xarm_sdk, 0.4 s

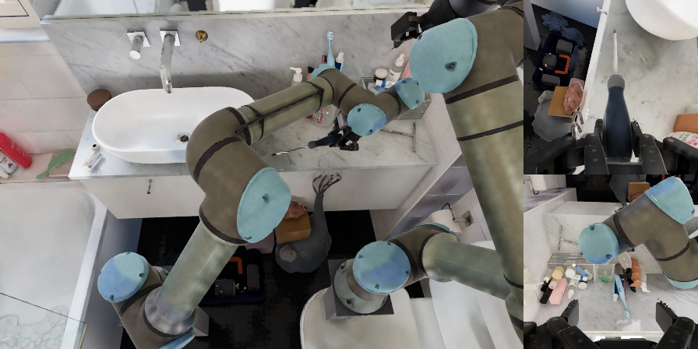R 374 -362 529, 51 2 -86, -2 100 1, 88. L 432 -269 131, 25 40 -88, 93 14 33, 34. Camera -199 -24 959, 52 -1 -85, -4 -100 -1
right.set_servo_cartesian([374.0, -362.4, 529.3, 179.5, 30.5, -179.2])
right.set_gripper_position(850)
left.set_servo_cartesian([432.2, -268.8, 131.4, 159.5, -20.0, 105.5])
left.set_gripper_position(325)

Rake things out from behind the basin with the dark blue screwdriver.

right.set_servo_cartesian([374.0, -362.5, 529.3, 179.5, 30.6, -179.2])
left.set_servo_cartesian([432.5, -270.3, 143.5, 158.4, -17.7, 108.6])
left.set_gripper_position(2)
